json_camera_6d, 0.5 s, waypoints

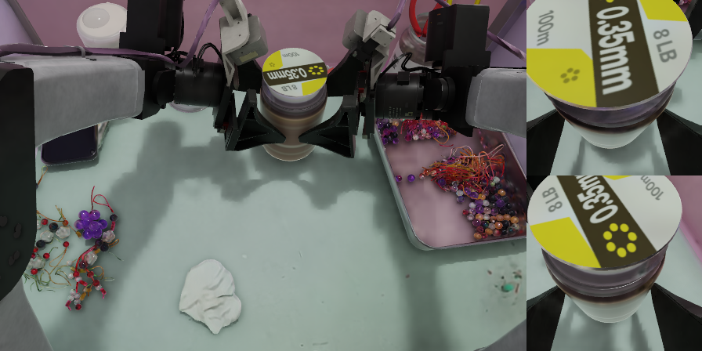R 69 -90 568, -95 -8 32, 23 -84 48, 82. L 16 -93 571, 95 6 30, 11 86 -51, 85. Camera 562, 3 -45 -89
{"right": {"position": [0.069, -0.090, 0.568], "rotation": [-0.227, -0.532, -0.816, 0.232, -0.843, 0.485], "gripper": 0.082}, "left": {"position": [0.016, -0.093, 0.571], "rotation": [0.282, -0.515, -0.810, 0.105, 0.856, -0.507], "gripper": 0.085}}

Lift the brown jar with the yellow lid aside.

{"right": {"position": [0.121, -0.059, 0.534], "rotation": [-0.183, -0.534, -0.826, 0.345, -0.821, 0.454], "gripper": 0.070}, "left": {"position": [0.070, -0.069, 0.548], "rotation": [0.280, -0.457, -0.844, -0.028, 0.875, -0.483], "gripper": 0.070}}
